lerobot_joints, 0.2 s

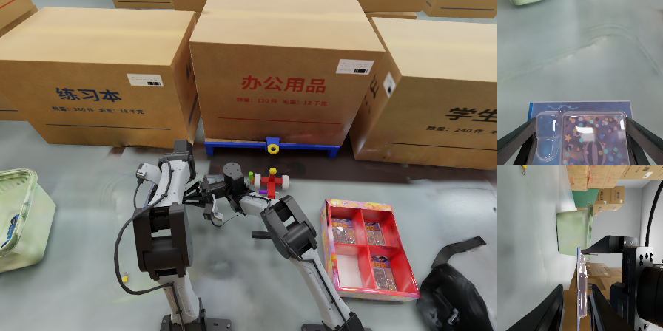R joints 38 147 102 45 -73 -90, 358 284 137, -36 93 0, -1 0 100, 27. L joints 10 108 87 -57 -44 -74, 367 382 152, 3 71 -71, 100 -3 0, 80. Camera -57 55 863, 62 2 -79, 5 -100 1
{"right_j1.pos": 38.2, "right_j2.pos": 147.4, "right_j3.pos": 102.1, "right_j4.pos": 45.4, "right_j5.pos": -73.0, "right_j6.pos": -90.3, "right_grip.pos": 28, "left_j1.pos": 10.0, "left_j2.pos": 108.4, "left_j3.pos": 87.1, "left_j4.pos": -57.1, "left_j5.pos": -43.9, "left_j6.pos": -73.6, "left_grip.pos": 81}

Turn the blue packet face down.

{"right_j1.pos": 39.0, "right_j2.pos": 148.4, "right_j3.pos": 103.9, "right_j4.pos": 44.1, "right_j5.pos": -71.1, "right_j6.pos": -89.5, "right_grip.pos": 26, "left_j1.pos": 10.0, "left_j2.pos": 108.4, "left_j3.pos": 87.1, "left_j4.pos": -57.1, "left_j5.pos": -43.9, "left_j6.pos": -73.6, "left_grip.pos": 41}
